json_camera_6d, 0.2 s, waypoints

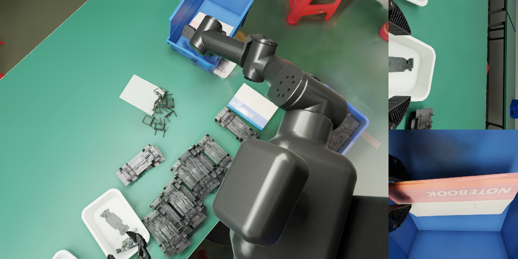R 127 -429 1290, 36 -40 84, 40 -75 -53, 33. L -269 407 972, -69 -44 57, 62 -77 16, 90. Camera 1224, 0 -21 -98
{"right": {"position": [0.127, -0.429, 1.290], "rotation": [-0.842, -0.528, 0.106, 0.402, -0.748, -0.528], "gripper": 0.033}, "left": {"position": [-0.269, 0.407, 0.972], "rotation": [-0.370, -0.465, -0.804, 0.618, -0.769, 0.161], "gripper": 0.090}}

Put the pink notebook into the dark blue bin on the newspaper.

{"right": {"position": [0.119, -0.415, 1.291], "rotation": [-0.826, -0.560, 0.064, 0.446, -0.719, -0.532], "gripper": 0.045}, "left": {"position": [-0.269, 0.407, 0.973], "rotation": [-0.372, -0.464, -0.804, 0.616, -0.771, 0.160], "gripper": 0.090}}
